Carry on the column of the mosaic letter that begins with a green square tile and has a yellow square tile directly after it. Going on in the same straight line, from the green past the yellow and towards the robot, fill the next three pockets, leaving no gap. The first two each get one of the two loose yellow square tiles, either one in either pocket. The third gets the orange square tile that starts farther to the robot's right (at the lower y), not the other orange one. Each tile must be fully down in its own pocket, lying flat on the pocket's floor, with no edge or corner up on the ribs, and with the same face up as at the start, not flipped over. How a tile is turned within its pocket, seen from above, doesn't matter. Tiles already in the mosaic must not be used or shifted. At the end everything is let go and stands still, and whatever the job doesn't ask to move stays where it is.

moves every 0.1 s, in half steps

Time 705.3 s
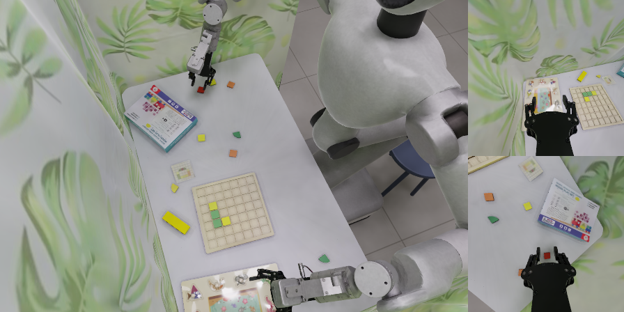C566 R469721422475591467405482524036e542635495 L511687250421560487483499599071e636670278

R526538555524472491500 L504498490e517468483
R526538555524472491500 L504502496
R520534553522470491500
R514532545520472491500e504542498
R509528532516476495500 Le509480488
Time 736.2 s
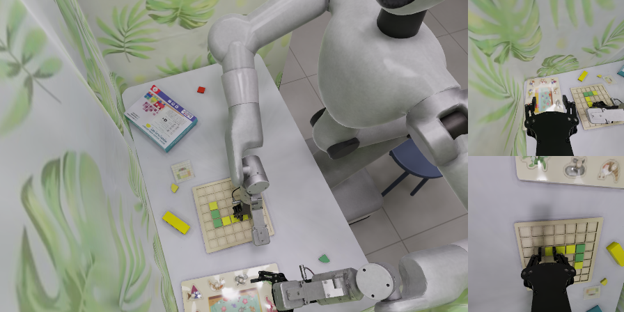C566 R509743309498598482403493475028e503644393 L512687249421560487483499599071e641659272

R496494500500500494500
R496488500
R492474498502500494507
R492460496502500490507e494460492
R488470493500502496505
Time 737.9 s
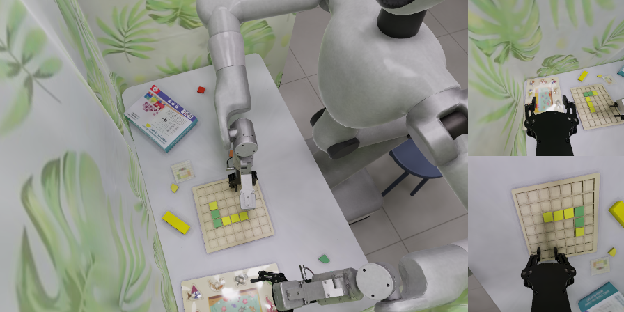C566 R506735332501598481401499488034e494638417 L512687249421560487483499599071e641659272

R493500576500510500500
R495502576498510498500e493474566
R495504572498510498500e495468562
R485498573500510502500
R489498574498510500500
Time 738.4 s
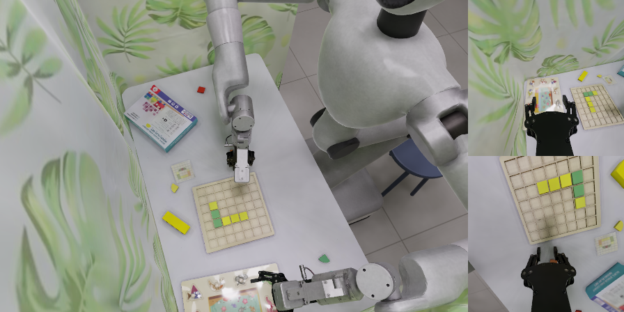C566 R504736350500598480400499497034e493634434 L512687249421560487483499599071e641659272

R493500574498510500500
R493500574500510500500
R493500574500510500500
R491500572498510500500
R491502574498510500500
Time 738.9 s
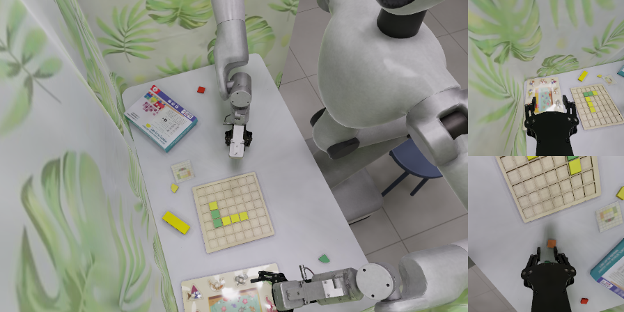C566 R503736369498598479400499504034e496631451 L512687249421560487483499599071e641659272

R493502576498512500500
R495500572498512500500
R495500572498510500500
R493500574498510500500
R495502574500512498500
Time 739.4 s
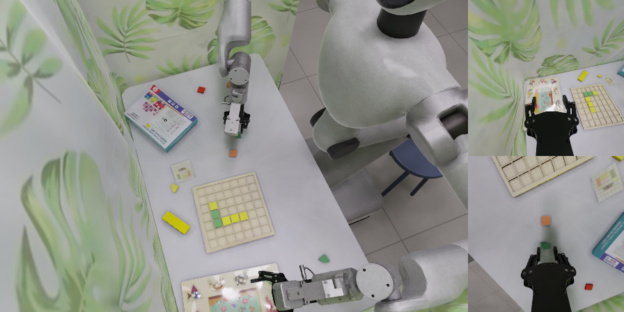C566 R501737387496598478401499513034e505628469 L512687249421560487483499599071e641659272

R495502572500512498500
R493500572498510500500
R493500572498510500500
R493502572498512500500
R493502572498512500500
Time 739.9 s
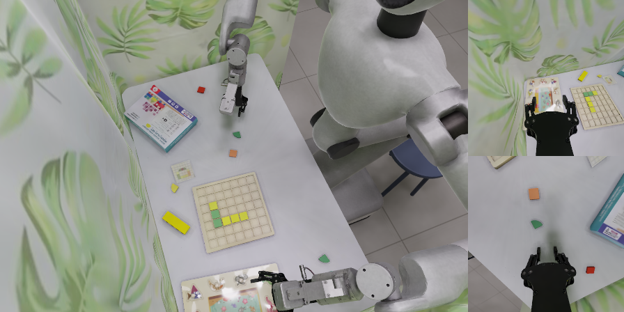C566 R499737405494597478402499521034e518626483 L512687249421560487483499599071e641659272

R495502572498512500500e574504553
R495502570498512500500e576504549
R501506576498512498500
R501508574498512498500
R497506574498512498500
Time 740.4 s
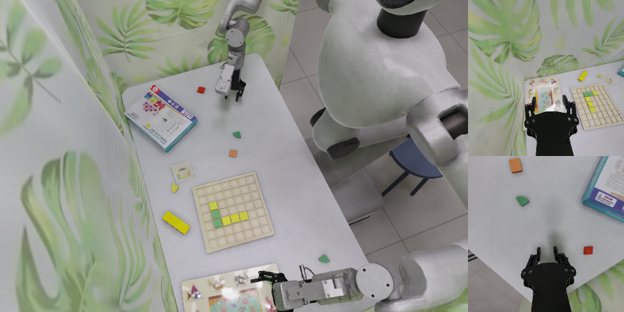C566 R498738422492597476404499529034e535626493 L512687249421560487483499599071e641659272

R497506566500510500500
R495506556500510500500
R498506544498508498500
R499504532
R501504526500504500500
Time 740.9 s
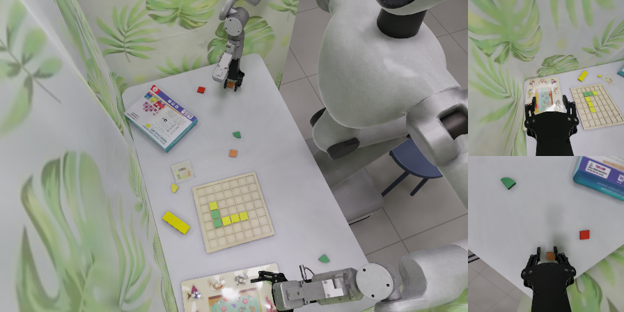C566 R497739433491597476406500534034e544625496 L512687249421560487483499599071e641659272

R499504522500504500500
R501506522500506500500
R501506518
R501506518500504500500
R501506518
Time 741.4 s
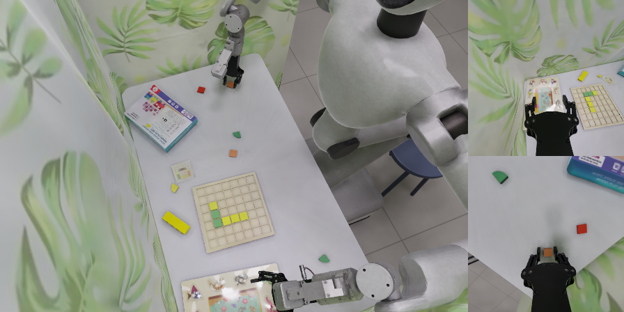C566 R496740437490597476407499537034e547625497 L512687249421560487483499599071e641659272

R503506516500504498500
R503504512
R504502506
R504502504
R504502502
R504502502
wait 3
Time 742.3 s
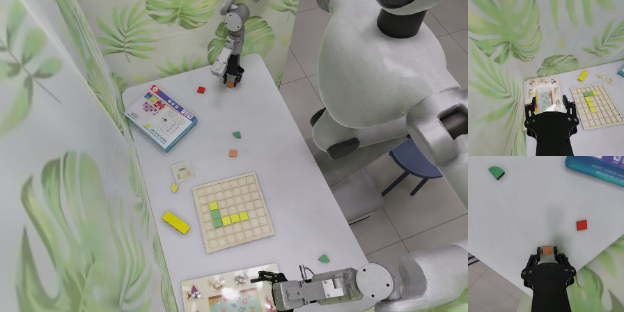C566 R496740439490597477408500539034e548624497 L512687249421560487483499599071e641659272

hold
R500506502500506500500
R500512502500510500500
R500512502500510500500
R498512500
R498514500
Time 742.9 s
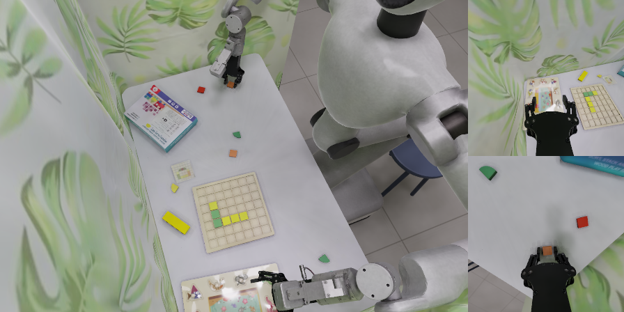C566 R496743440489597477411500545034e547625497 L512687249421560487483499599071e641659272

R498510498
R500506498
hold
R500504500
R500504500
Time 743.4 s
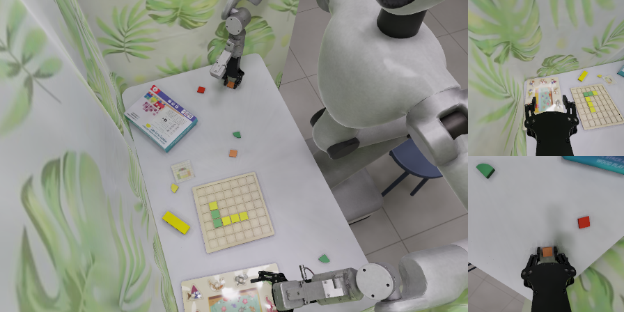C566 R496744440489597477411500545034e545625497 L512687249421560487483499599071e641659272

R500504498
R498504498
R498504498
R498504500
R500504500
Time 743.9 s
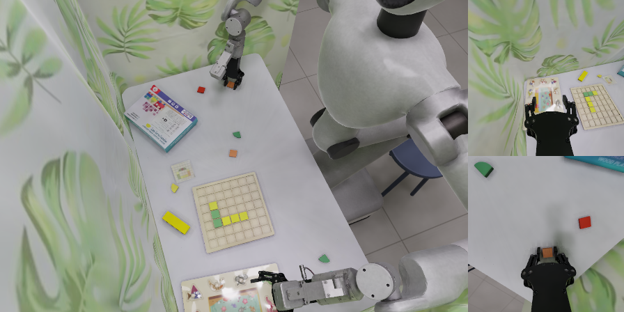C566 R496745440489597477411500545034e544625496 L512687249421560487483499599071e641659272

hold
R500500500
hold
R500498500
R500496500
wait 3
R498496496
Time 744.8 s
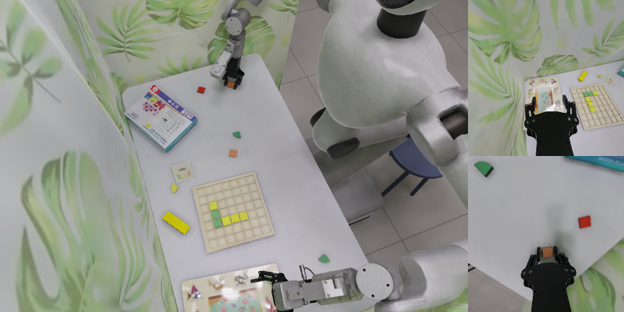C566 R496745440489597477411500545034e545625496 L512687249421560487483499599071e641659272

R498494496498498502500
R498496496498498502480
R498498498500500500480
R498498498500500500487
R496498498500500500492
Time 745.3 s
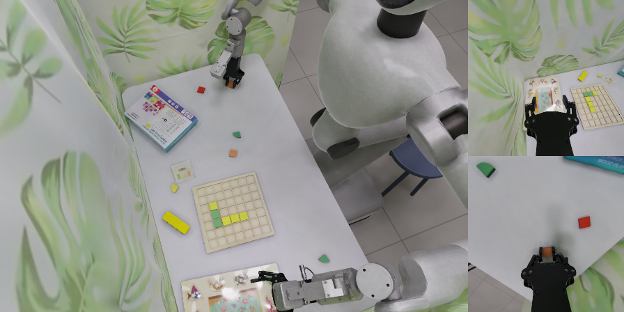C566 R497745440489597477410500544023e545625497 L512687249421560487483499599071e641659272

R498500498500500500492
R498500498500500500492
hold
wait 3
R500488502
R500476502
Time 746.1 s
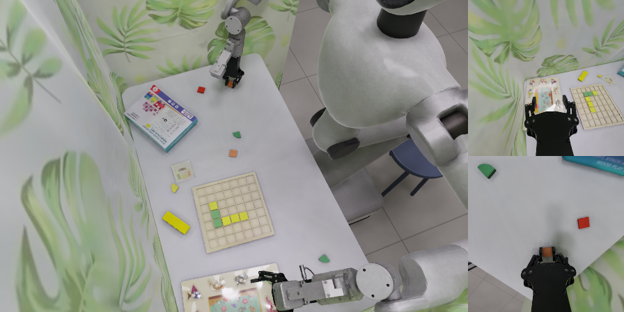C566 R496743440489597477410500544023e545625497 L512687249421560487483499599071e641659272

R503474472496494502490
R507480444496486504490
R509486428496484504490
R509490424496488502490
R513494425496488500490
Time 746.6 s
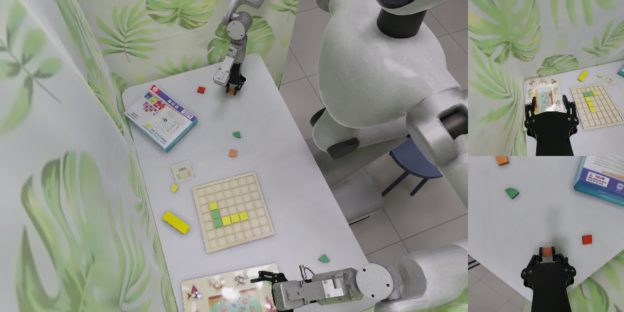C566 R498739426489596473407499536023e541625495 L512687249421560487483499599071e641659272

R510496450498490500490
R510496450498492502490
R511496436498490502490
R517496423498486500490
R512498449498490500490
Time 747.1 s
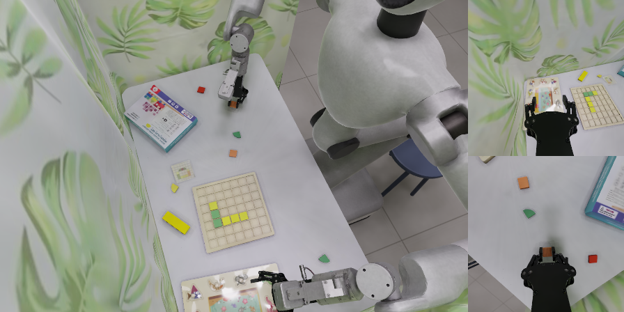C566 R499738413489595471404498530023e530626491 L512687249421560487483499599071e641659272

R512500450498490500490
R513500439498490500490
R515498423498488502490e451526466
R514500449498492500490e473524479
R524506451498492496490
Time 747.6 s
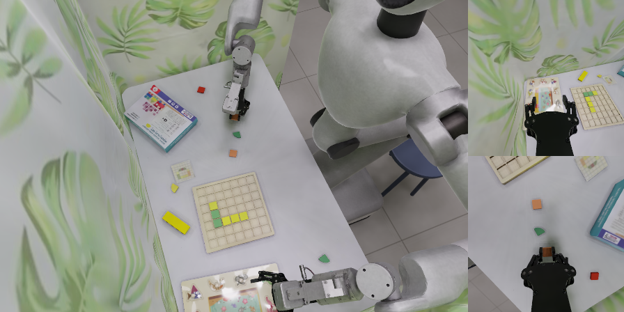C566 R501737397490595469403498522023e520630484 L512687249421560487483499599071e641659272

R521504441498490498490
R513498425496486502490
R512502452498492502490
R510502452498492502490
R515502439498490500490
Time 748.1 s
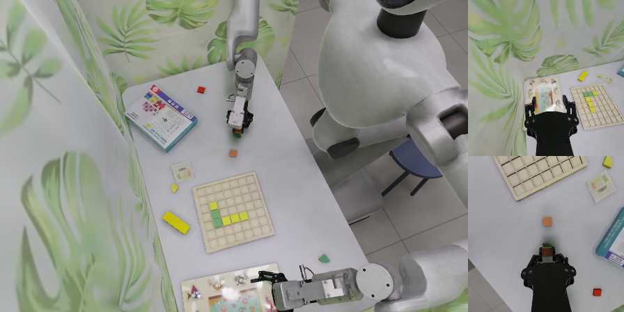C566 R503737383492594466401497515023e511634475 L512687249421560487483499599071e641659272

R515500425498488500490
R512502450500492500490
R510502450498492500490e481528467
R511502438498490500490e480532459
R517502427496488500490
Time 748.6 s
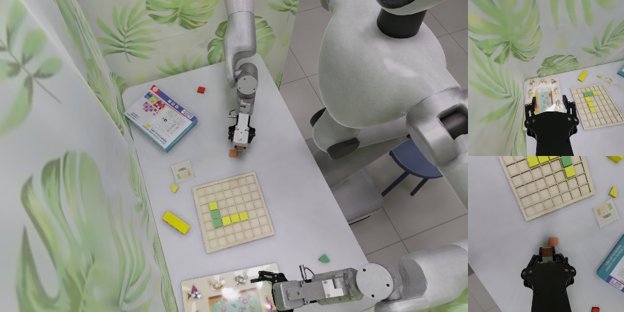C566 R505737368494593464400496506023e503640463 L512687249421560487483499599071e641659272

R514502453498492500490
R512502452498492500490
R511504438498492502490
R515502425498490502490
R514502451498492500490
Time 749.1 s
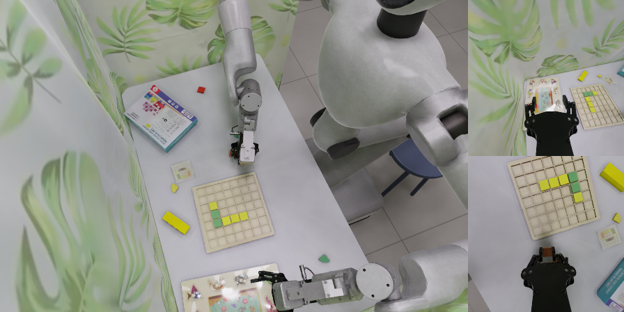C566 R508737353495592462400494499023e498644450 L512687249421560487483499599071e641659272

R512502450498492500490
R511502438498490500490
R517500425498488500490
R510500450498492502490e496516458
R510500448498492502490e498516458
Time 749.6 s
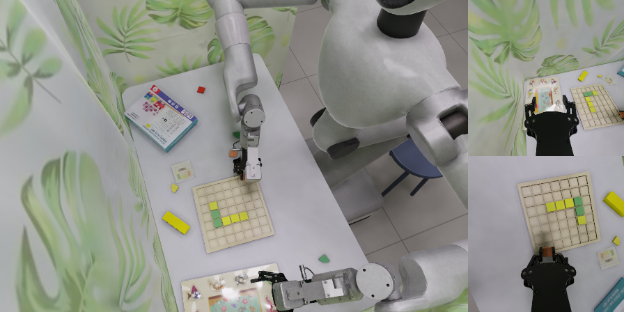C566 R509737339496592461401493492023e496647438 L512687249421560487483499599071e641659272

R513506441498492500490
R517504425496488500490
R512502450498492500490
R510502450498494500490
R509502444498492502490
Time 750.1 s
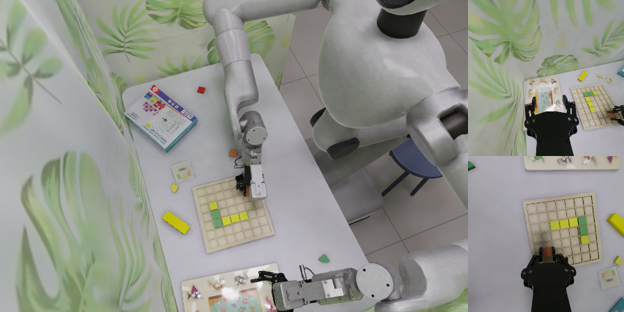C566 R512738325499591459401492485023e496649426 L512687249421560487483499599070e641659272

R511500440498490502490
R510500452498492500490
R505502468
R503504476498496502490
R503506478498494502490
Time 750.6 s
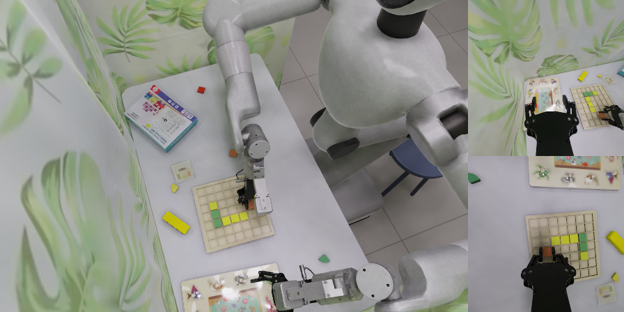C566 R513739316500591457402491480023e496649417 L512687249421560487483499599070e641659272

R505504480
R503502482500496500490
R505504484498496500490
R503504484498496502490
R505504486500496500490
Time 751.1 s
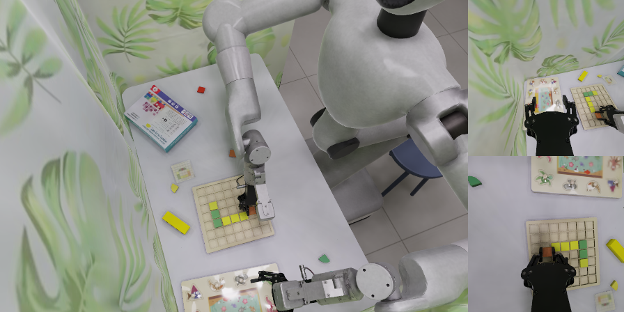C566 R514739312501590457403490477023e497649413 L512687249421560487483499599071e641659272

R505504486
R500502492
hold
hold
hold
R502506500
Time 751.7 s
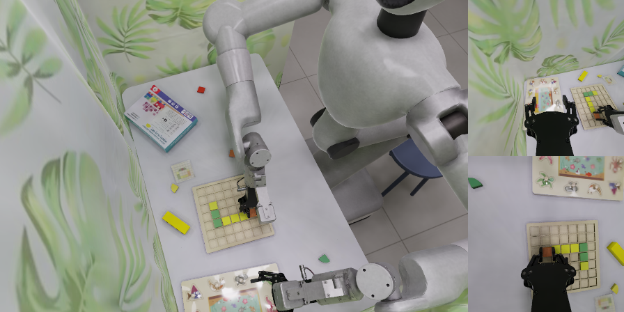C566 R514740310501590457403490476023e497649411 L512687249421560487483499599071e641659272

R500512500
R502512502
R504512502
R504512500
R504510502
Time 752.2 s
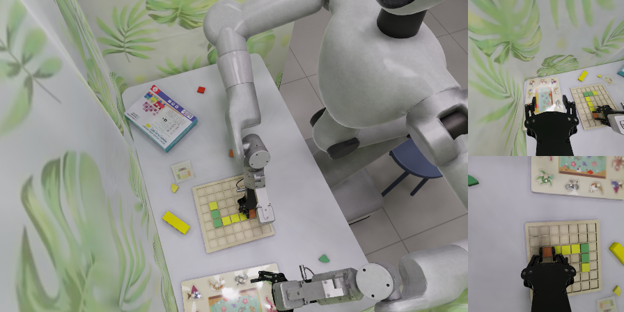C566 R514742310501590457403490476023e498650411 L512687249421560487483499599070e641659272

R506506504
R506502504
R504502504
R502502502
R502502502
R502502502
R502502502
hold
R502502504
R504502504
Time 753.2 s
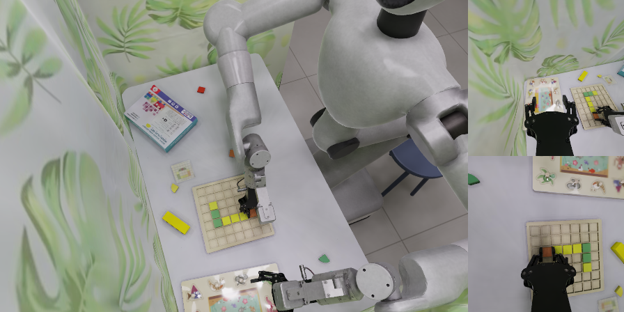C566 R514742311502590457403490476023e498650411 L512687249421560487483499599070e641659272

R504500504
hold
R502500502500498500514
R500500500500498500505
hold
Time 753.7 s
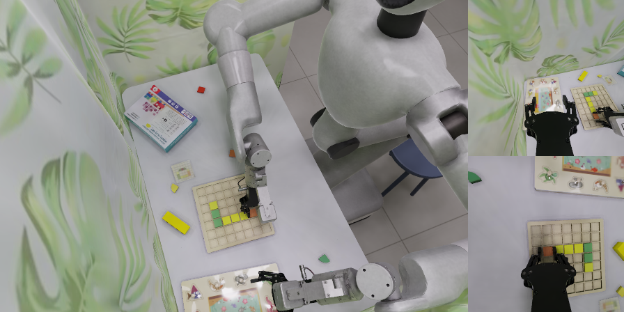C566 R515743311502590457404491475030e498650412 L512687249421560487483499599070e641659272

R496498498
hold
hold
hold
R502498500500500498500
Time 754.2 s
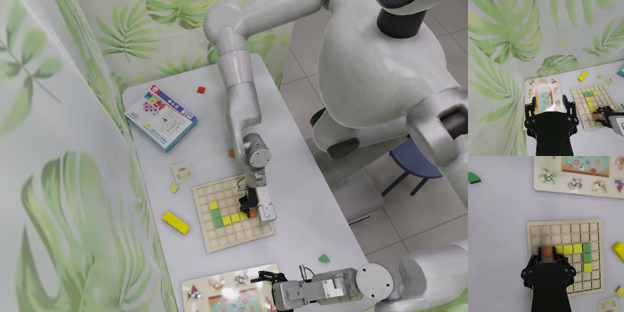C566 R515742311502590457404490475028e498650412 L512687249421560487483499599070e641659272

R504498502502500496500
R504498502502500494500
R502498502502500494500
R500494500500500494500
R500488498
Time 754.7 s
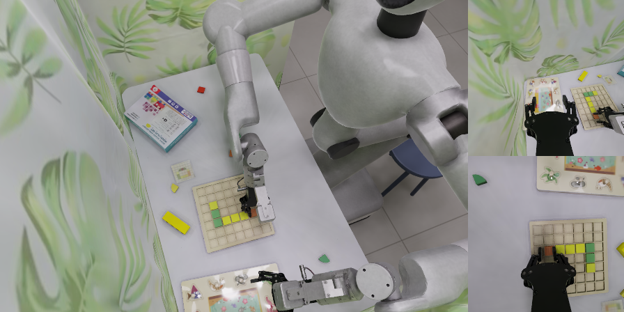C566 R516742312507591458403495475028e497649412 L512687249421560487483499599070e641659272

R494474498500502494507
R494462496502502490507
R492472496502500496506
R494490498e500504504
R500498500e502510504
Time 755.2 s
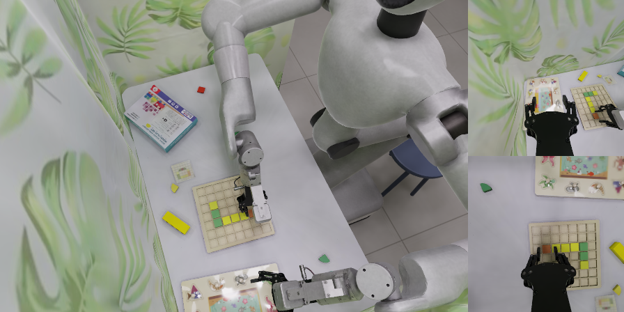C566 R514736311509591459403498475035e496647412 L512687249421560487483499599070e641659272

R506502500
hold
hold
hold
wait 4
R512488507
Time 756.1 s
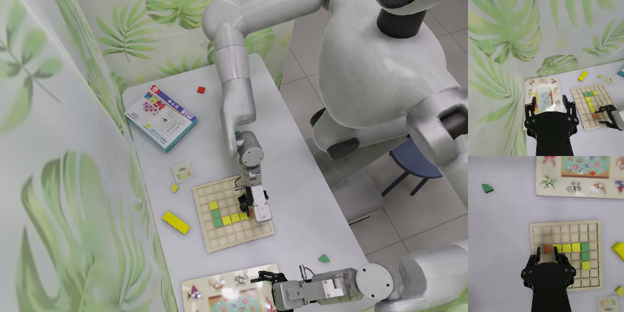C566 R515737311510591459403499475035e497648412 L512687249421560487483499599070e641659272

R525478513
R537478516
R539484516
R535488516
R529490513
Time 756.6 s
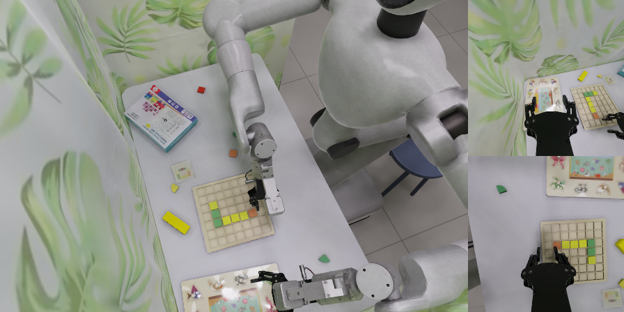C566 R522732315509591459403499475035e496649416 L512687249421560487483499599070e641659272

R518494509
R516496507
R516496505e496486498
R518496505e494482498
R510492504
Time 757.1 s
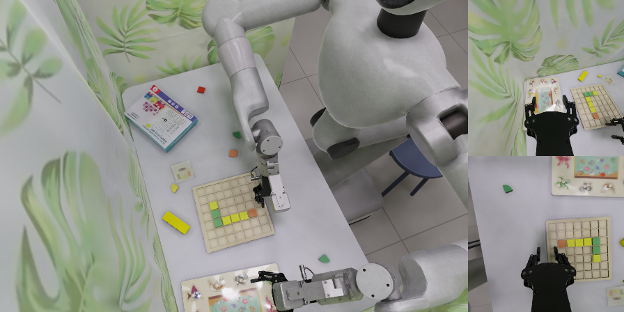C566 R527731317510591459403500475035e496648416 L512687249421560487483499599070e641659272

R514492505
R512494507
R508498502
R504500500e498490498
Re496490498
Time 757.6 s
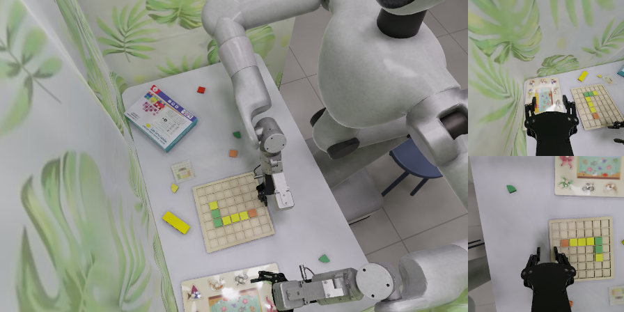C566 R529731318510591459403500475035e496648417 L512687249421560487483499599070e641659272

hold
hold
hold
hold
hold
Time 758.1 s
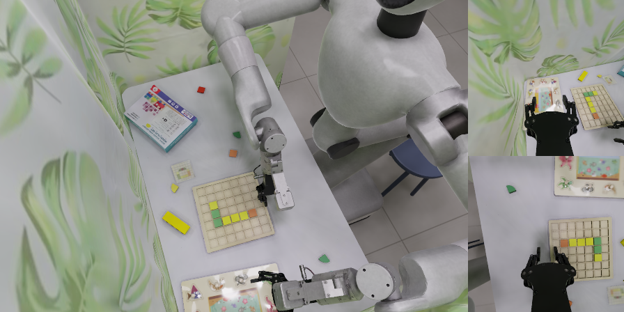C566 R529730318510591459403499475035e496647416 L512687249421560487483499599070e641659272

hold
hold
hold
hold
hold
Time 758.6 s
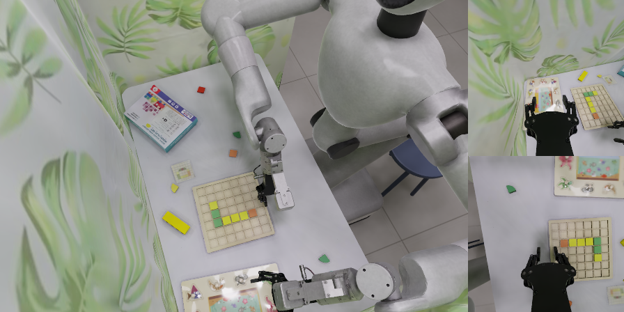C566 R529730318510591459403499475035e496647416 L512687249421560487483499599070e641659272

hold
hold
hold
hold
hold
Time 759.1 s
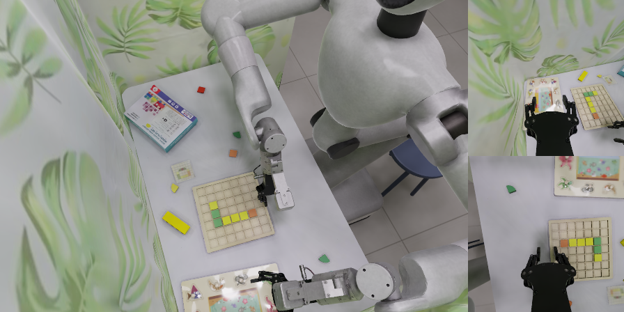C566 R529730318510591459403499475035e496647416 L512687249421560487483499599070e641659272

done
